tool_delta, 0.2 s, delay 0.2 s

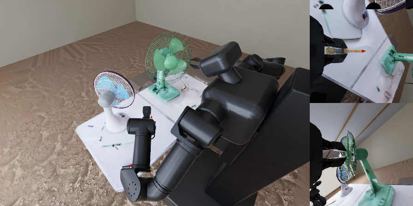R 278 593 1025, -98 -16 15, -21 89 -41, 25. L -31 855 601, 3 86 50, 100 0 -5, 22. Camera 945, 0 71 70, 100 0 0

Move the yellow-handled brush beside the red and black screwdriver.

R500500500500500500475 L466460485508499486478
